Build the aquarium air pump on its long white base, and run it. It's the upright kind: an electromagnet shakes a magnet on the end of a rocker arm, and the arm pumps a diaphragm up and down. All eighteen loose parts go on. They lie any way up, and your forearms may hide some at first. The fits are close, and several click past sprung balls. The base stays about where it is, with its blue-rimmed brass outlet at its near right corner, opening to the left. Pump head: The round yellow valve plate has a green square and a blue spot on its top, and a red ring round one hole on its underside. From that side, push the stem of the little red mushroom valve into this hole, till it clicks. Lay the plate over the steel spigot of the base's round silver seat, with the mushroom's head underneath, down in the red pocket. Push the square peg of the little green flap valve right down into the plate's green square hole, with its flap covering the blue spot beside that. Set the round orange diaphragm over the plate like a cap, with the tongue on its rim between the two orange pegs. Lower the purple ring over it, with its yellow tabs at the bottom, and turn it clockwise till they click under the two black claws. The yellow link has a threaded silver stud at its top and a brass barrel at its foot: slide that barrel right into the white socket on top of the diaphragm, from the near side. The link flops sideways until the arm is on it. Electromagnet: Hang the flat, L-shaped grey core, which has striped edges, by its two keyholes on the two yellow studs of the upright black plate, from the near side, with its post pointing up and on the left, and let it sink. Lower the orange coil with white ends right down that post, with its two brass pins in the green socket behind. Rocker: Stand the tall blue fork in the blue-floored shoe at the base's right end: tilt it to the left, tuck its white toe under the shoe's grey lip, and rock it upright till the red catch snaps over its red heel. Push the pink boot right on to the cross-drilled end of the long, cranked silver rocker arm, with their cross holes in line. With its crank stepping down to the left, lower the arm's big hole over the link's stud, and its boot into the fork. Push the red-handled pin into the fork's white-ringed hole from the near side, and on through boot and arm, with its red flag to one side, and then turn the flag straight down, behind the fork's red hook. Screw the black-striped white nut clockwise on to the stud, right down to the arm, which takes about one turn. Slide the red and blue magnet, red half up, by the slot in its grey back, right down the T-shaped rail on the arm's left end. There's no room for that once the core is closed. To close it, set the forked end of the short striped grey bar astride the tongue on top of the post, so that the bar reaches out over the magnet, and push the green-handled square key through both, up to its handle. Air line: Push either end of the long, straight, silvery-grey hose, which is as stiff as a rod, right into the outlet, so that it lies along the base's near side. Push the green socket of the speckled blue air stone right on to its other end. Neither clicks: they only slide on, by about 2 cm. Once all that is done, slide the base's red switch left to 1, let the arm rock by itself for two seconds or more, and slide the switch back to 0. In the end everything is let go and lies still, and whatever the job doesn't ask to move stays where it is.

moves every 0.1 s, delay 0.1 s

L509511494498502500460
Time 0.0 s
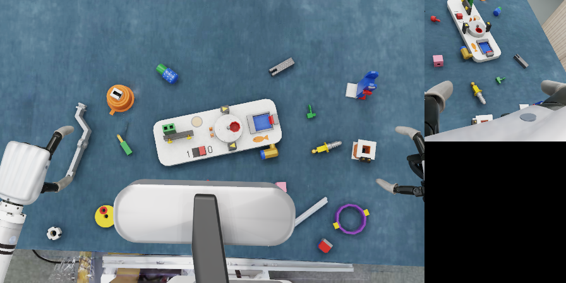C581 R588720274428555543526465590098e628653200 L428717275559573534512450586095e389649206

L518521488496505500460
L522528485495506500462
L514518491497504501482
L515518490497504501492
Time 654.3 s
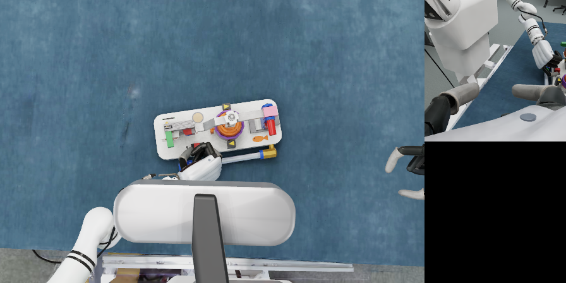C581 R586708262415531458458506591036e623677192 L491772286492579561599500513027e421708199

hold
hold
hold
hold
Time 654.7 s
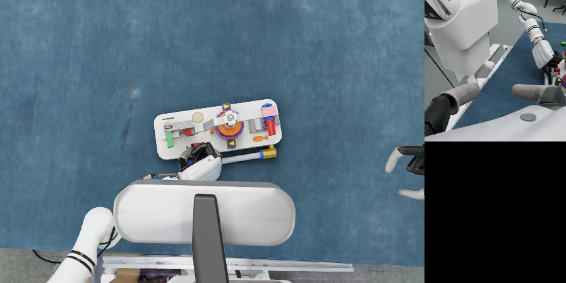C581 R586708262415531458458506591036e623677192 L491772286492579561599500513027e421708199

hold
hold
hold
hold
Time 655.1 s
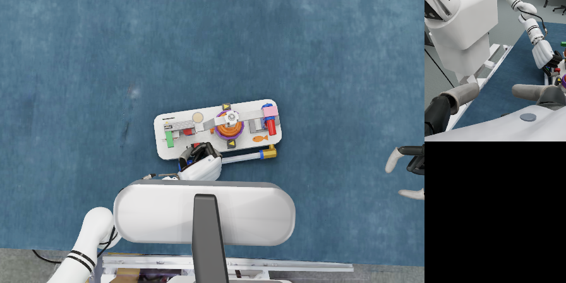C581 R586708262415531458458506591036e623677192 L491772286492579561599500513027e421708199

hold
hold
hold
hold
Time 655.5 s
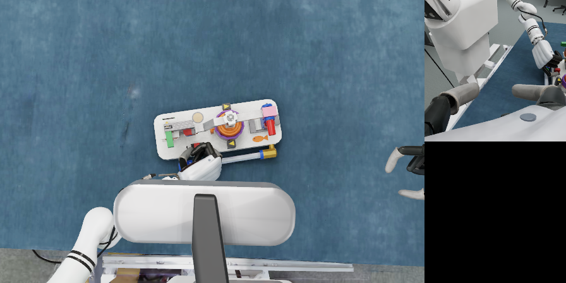C581 R586708262415531458458506591036e623677192 L491772286492579561599500513027e421708199

hold
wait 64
L498499503
L496498505
L496499504
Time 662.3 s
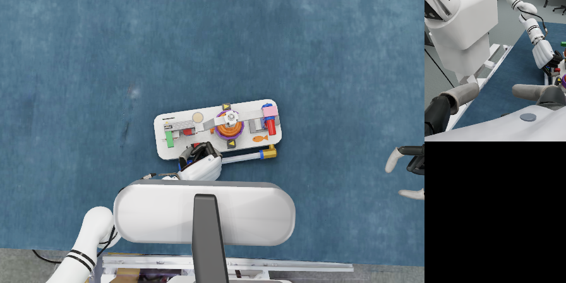C581 R586708262415531458458506591037e623677192 L490772287492579561599500513028e421708200

L498500501
hold
hold
hold
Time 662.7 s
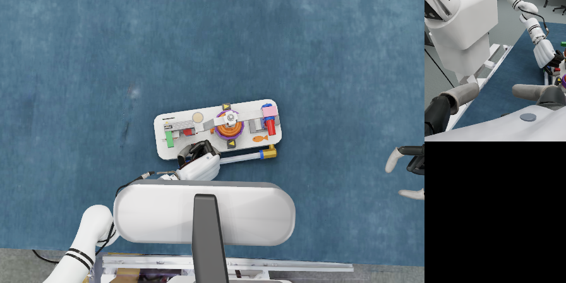C581 R586708262415531458458506591037e623677192 L490772288492579561599500513028e420708200

hold
L500500500500500500470
L500500500500500500470
L500500501500500500491
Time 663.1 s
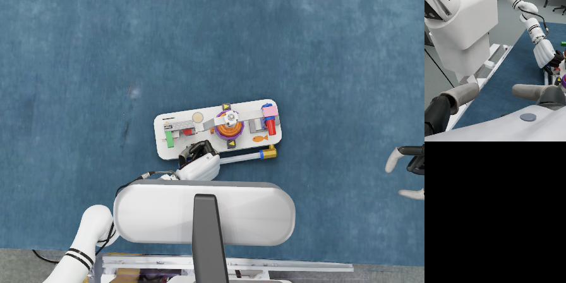C581 R586708262415531458458506591037e623677192 L490772287492579561599500513013e420708200

L500500501500500500491
L499500500500499500491
hold
hold
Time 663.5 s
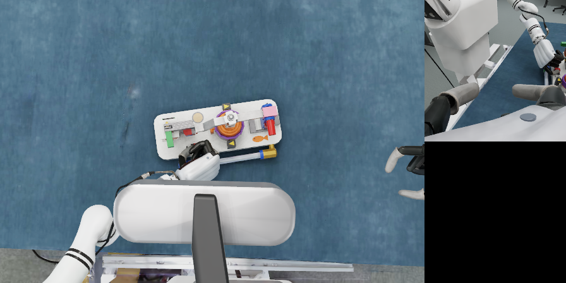C581 R586708262415531458458506591037e623677192 L490772287492579561599500513013e420708200

hold
hold
hold
L503500501
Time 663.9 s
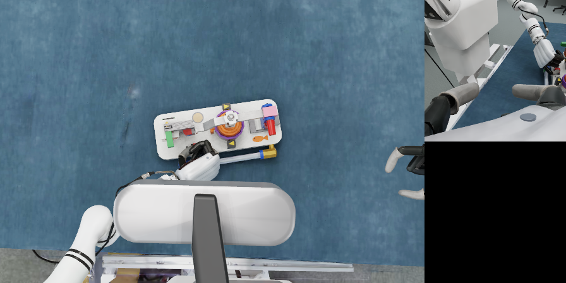C581 R586708262415531458458506591037e623677192 L490772287492579561599500513013e420708200

L506499501
L505499501
L507499501
L509499501
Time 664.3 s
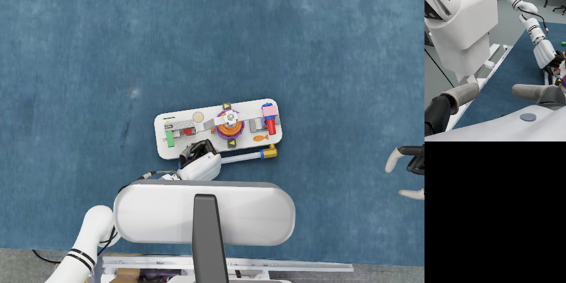C581 R586708262415531458458506591037e623677192 L491772288491579561599501514013e421708200

L507499500
L503499500e497498505
L502499500e496498504
hold
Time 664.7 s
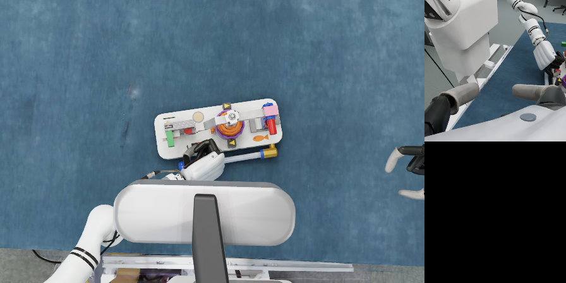C581 R586708262415531458458506591037e623677192 L492772288491579561599501514013e421709201

hold
hold
hold
hold
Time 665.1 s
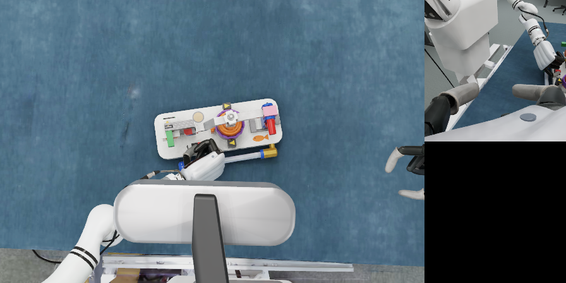C581 R586708262415531458458506591037e623677192 L492772288491579561599501514013e421708202

hold
hold
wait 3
L501499499500501500524
L501499499500501500524
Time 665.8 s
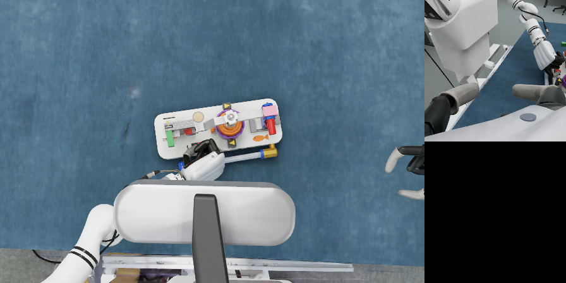C581 R586708262415531458458506591037e623677192 L492772288491579561599501514014e421708202

L501499499500500500516
L497503500499499500505
L498503500
L499502500
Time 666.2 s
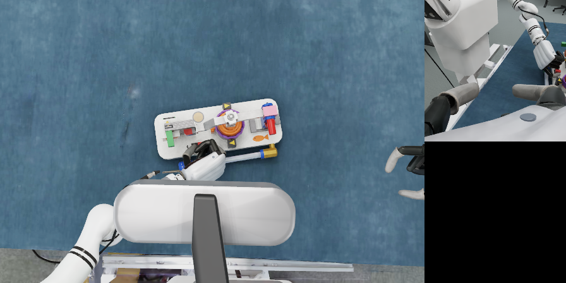C581 R586708262415531458458506591037e623677192 L493771288492579561599500513027e420708202

hold
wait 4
L500483495
L501467489500501501500
L498472487501507505500
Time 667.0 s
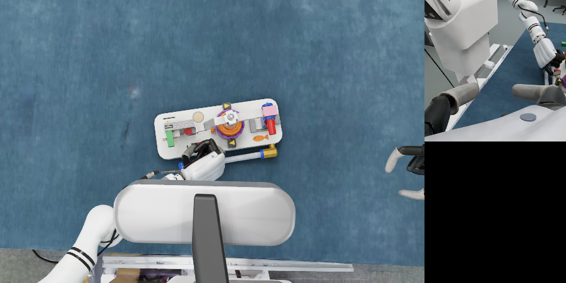C581 R586708262415531458458506591037e623677192 L493767287492579560599500514027e417706203

L492486490501512508500
L487497493500515510500
L487501493500517510500
L487503493500518511500
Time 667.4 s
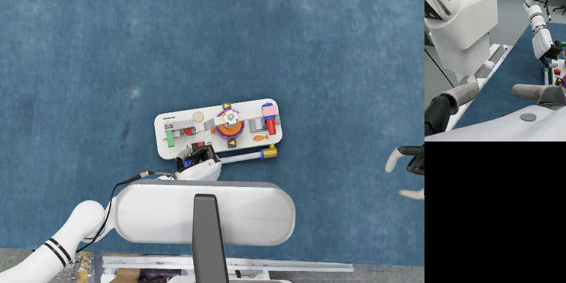C581 R586708262415531458458506591037e623677192 L489761283494578562599512494027e406694212

L486505493499518511500
L486504494499518511500
L485504494499518511500
L485504494500518511500e498481522
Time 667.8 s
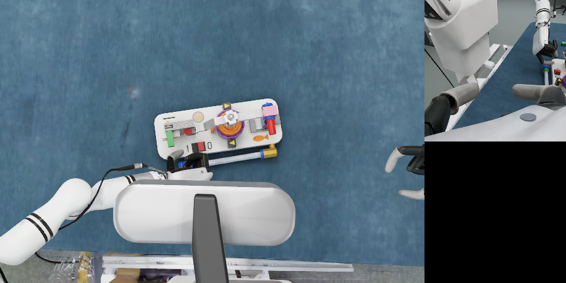C581 R586708262415531458458506591037e623677192 L485762282498578563593524473027e402685222

L485505493500518511500e501484520
L485504494500518511500
L485503495499518511500
L486504494499516510500
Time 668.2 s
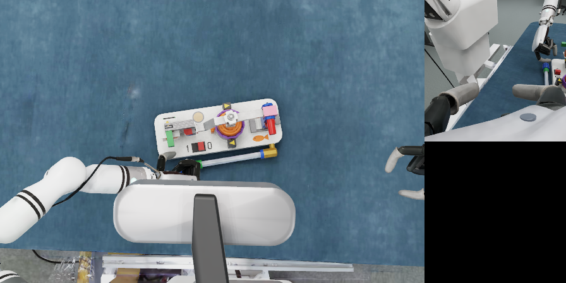C581 R586708262415531458458506591037e623677192 L479764279502578563579537452027e403678231

L488503495500514509500
L489503496499511507500
L493502498499507504500
L493502498500506504500
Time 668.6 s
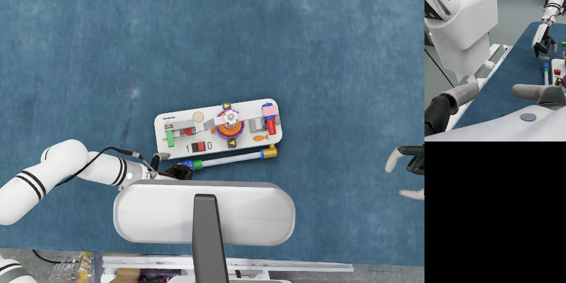C581 R586708262415531458458506591037e623677192 L475765278505578562565545438027e406673238

L493502496500508505500
L491502496500509506500
L491502497500509506500
L494502498500506503500
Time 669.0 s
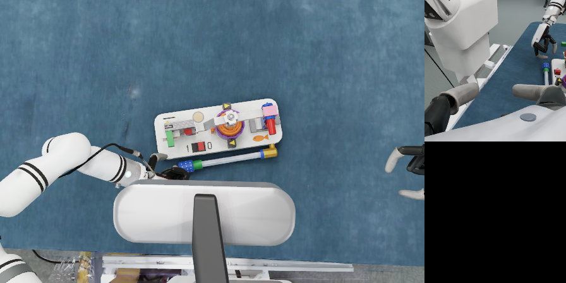C581 R586708262415531458458506591037e623677192 L473765277506579562554549432027e407671241

L497501499
L498501498
hold
hold
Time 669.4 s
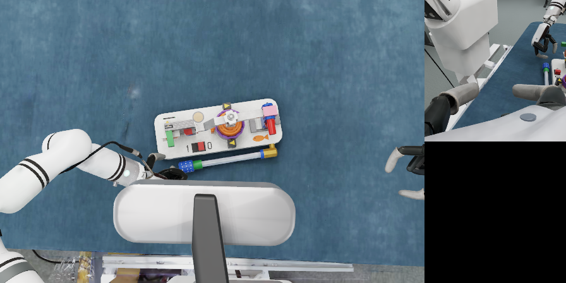C581 R586708262415531458458506591037e623677192 L472766277507578562553550431027e408670242

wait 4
L499508501
L499514502
L499515501
L501512501499499501500
L502510501
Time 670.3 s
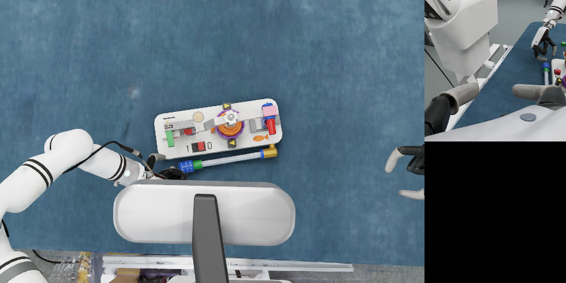C581 R586708262415531458458506591037e623677192 L472770277507579561553549431027e409673242

L502506502
L503503503
L506501503
L508501502
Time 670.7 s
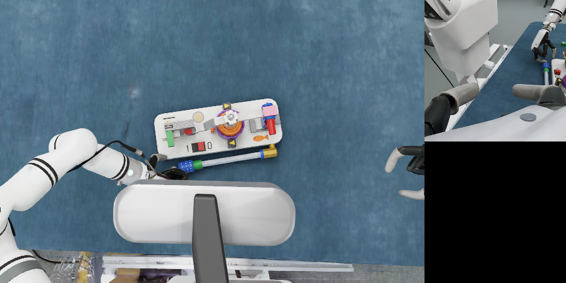C581 R586708262415531458458506591037e623677192 L473772278506579561553549431027e411675243

L507500502
L505500501
L503500501
hold
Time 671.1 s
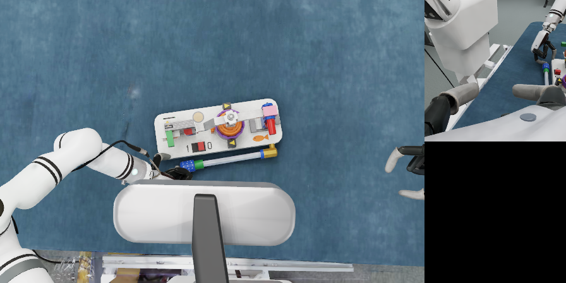C581 R586708262415531458458506591037e623677192 L475772278506579561552549431027e412675244

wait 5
L494499499500500500496
L487498498
L489482498
L494467499500498501500
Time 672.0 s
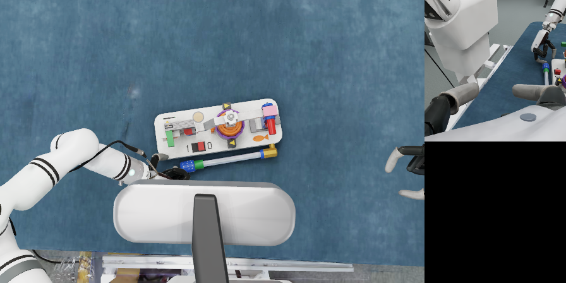C581 R586708262415531458458506591037e623677192 L473771278506579561553549431027e411674243

L501472501502494504500
L503486502504490507500
L505496501505488508500
L505499501506486508500
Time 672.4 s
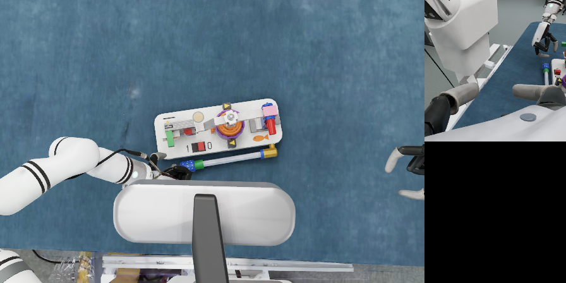C581 R586708262415531458458506591037e623677192 L473763278493578562558554439027e408664244

L506500502507485507500
L507500501507486505500
L511502497506489502500e572455545
L503499502507494501500
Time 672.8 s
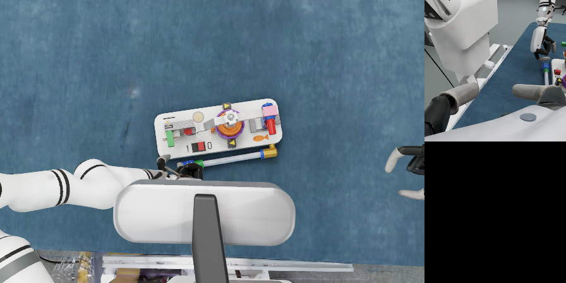C581 R586708262415531458458506591037e623677192 L477763278472572563566562458027e419652253

L499498505508491501500
L500500504508485499500
L506501501508484496500
L505502501507485492500
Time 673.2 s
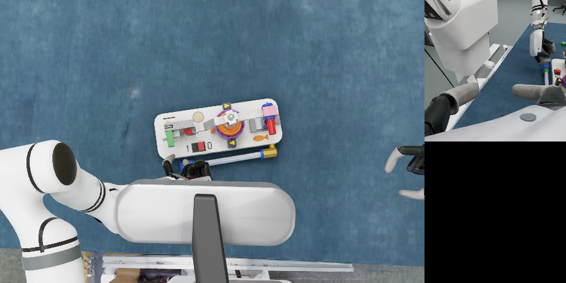C581 R586708262415531458458506591037e623677192 L480763279462565565574564479027e442648263

L507502501506487490500
L506502500505488488500
L508500500505489485500
L507500501505491484500
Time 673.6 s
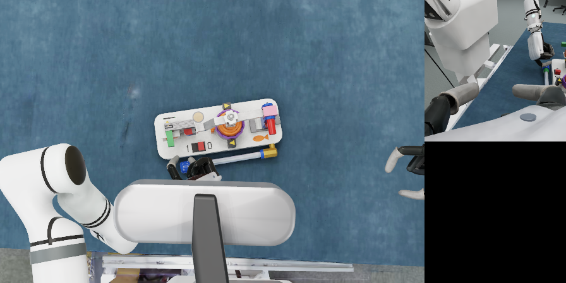C581 R586708262415531458458506591037e623677192 L482763279462567564585553495027e441658262

L507501503504491484500
L506501503503492483500
L506500502502494482500
L504501502501495482500
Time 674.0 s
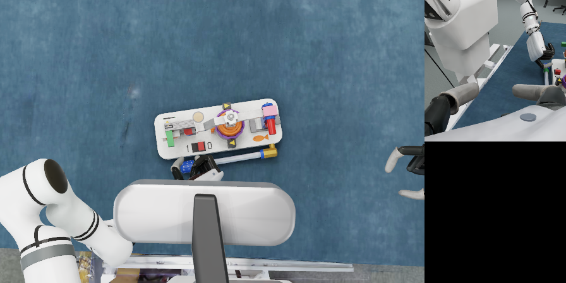C581 R586708262415531458458506591037e623677192 L486764279472573562595531507027e430670257

L504501503501496483500
L503501502501496483500
L503501502501497483500
L500502501501498491500
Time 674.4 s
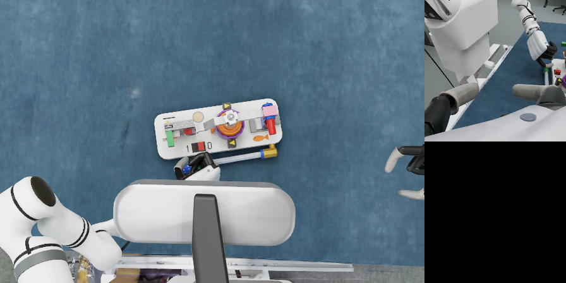C581 R586708262415531458458506591037e623677192 L489764280488579560599505514027e424678251

L498501501
hold
hold
hold
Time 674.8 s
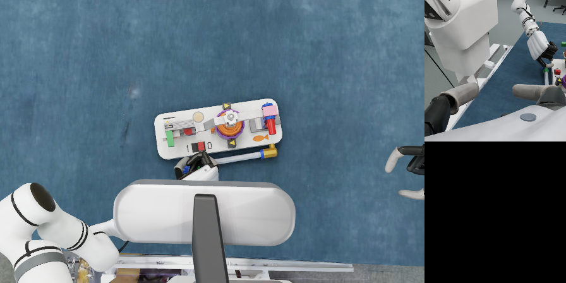C581 R586708262415531458458506591037e623677192 L489764280491579561599500515027e423681249

L504504508
L509508514
L511508516
L508505510
L503507506
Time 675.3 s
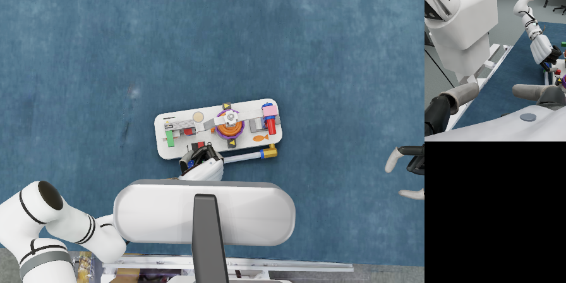C581 R586708262415531458458506591037e623677192 L492766284491579561599500515027e426683250

L501510504
L500510504
L499509503
L499507502
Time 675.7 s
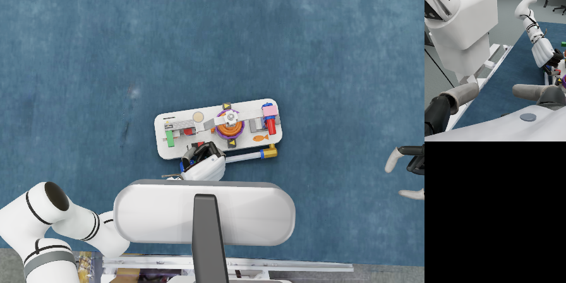C581 R586708262415531458458506591037e623677192 L493769286491579561599499515027e428684250

L499507501
L499508501
L498508501
L499505500
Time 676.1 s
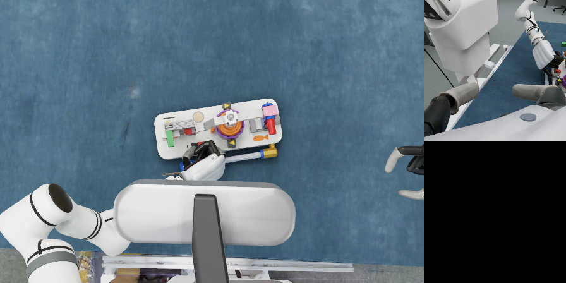C581 R586708262415531458458506591037e623677192 L493771287491579561599499515027e429686249

L499503499
L499502499
L499502499
L499502499
L499502500
hold
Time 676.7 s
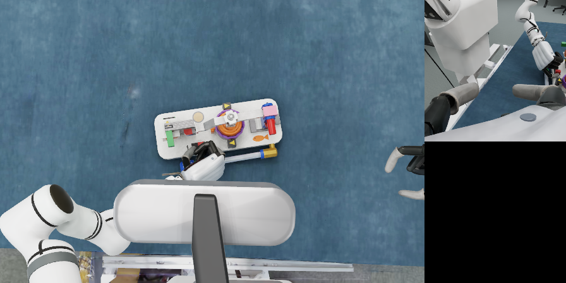C581 R586708262415531458458506591037e623677192 L492772287491579561599500515027e429687249

hold
L500500499500501500474
L500500500500501500474
L500500500500500500491
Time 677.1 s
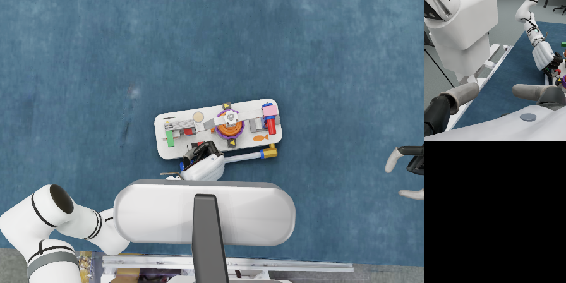C581 R586708262415531458458506591037e623677192 L492772287491579561599500514013e429687249

L500500500500500500491
L500500500500500500491
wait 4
L497500500
L494499499
L493499499
L492499499
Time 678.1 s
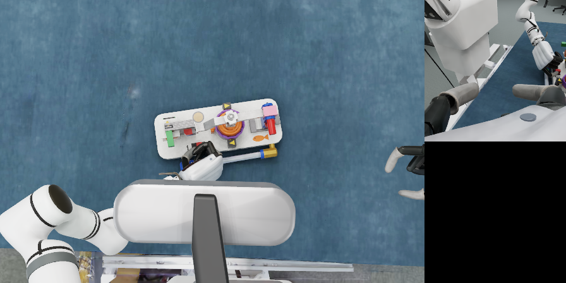C581 R586708262415531458458506591037e623677192 L491772287491579561599500514013e428686249

L492499498
L493499499
L497499499
L498499499
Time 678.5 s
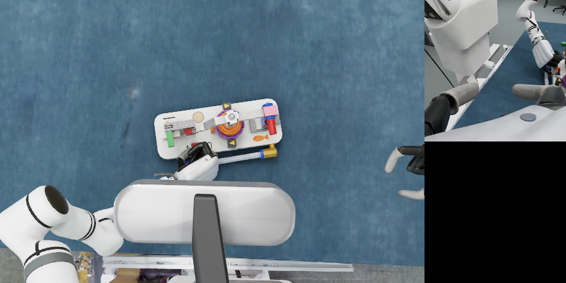C581 R586708262415531458458506591037e623677192 L489772286491579561599500514013e427686248

hold
hold
hold
hold
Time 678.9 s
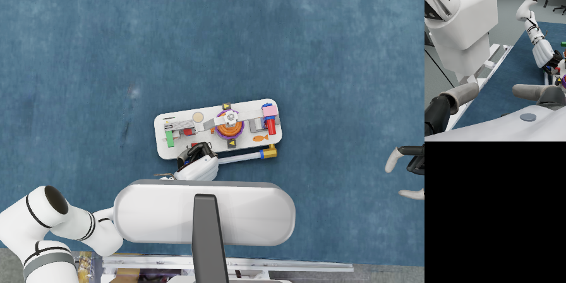C581 R586708262415531458458506591037e623677192 L489772286491579561599500514013e427686248

hold
hold
hold
hold
